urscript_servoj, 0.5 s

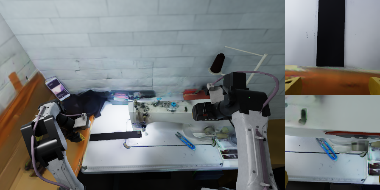R joints -12 77 98 -83 -6 -12, 279 -279 310, 48 2 -88, 4 -100 0, 94. L joints 26 119 92 -76 27 114, 343 323 74, 1 -50 -87, -100 -8 3, 68. Camera -85 0 821, 68 -1 -73, -3 -100 -1
servoj([-0.2059, 1.3362, 1.7025, -1.4465, -0.1071, -0.2099]) # right
rq_move(0) # right
servoj([0.4496, 2.0825, 1.6062, -1.3259, 0.4757, 1.9945]) # left
rq_move(72) # left

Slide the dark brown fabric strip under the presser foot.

servoj([0.4383, 2.1302, 1.6422, -1.3318, 0.5174, 2.0124]) # left
rq_move(69) # left
